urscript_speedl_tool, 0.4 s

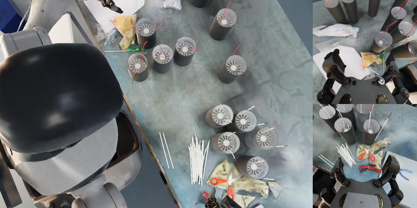R 263 1041 -191, 53 60 60, 76 -3 -65, 121. L -141 1034 611, 80 59 6, 8 -2 -100, 121. Camera 1266, 0 99 16, 100 0 0

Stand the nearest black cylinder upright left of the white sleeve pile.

speedl(in_tool([0.000, 0.000, 0.000, 0.00, 0.00, 0.00]), a=5) # right
rq_move(0) # right
speedl(in_tool([-0.063, 0.119, -0.012, -0.14, 0.27, 0.07]), a=5) # left
rq_move(0) # left
